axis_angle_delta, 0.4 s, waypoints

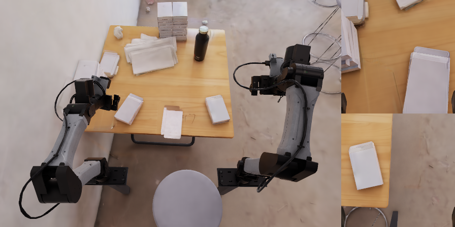R 273 -349 310, 47 2 -89, 0 -100 -2, 98. L 315 293 185, 70 -12 -70, -22 -98 -5, 98. Camera -177 -8 956, 47 2 -88, 1 -100 -1

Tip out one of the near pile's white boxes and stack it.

left position: 2.1 -6.0 -10.2; rotation: -0.22 -0.62 -0.75 16.4
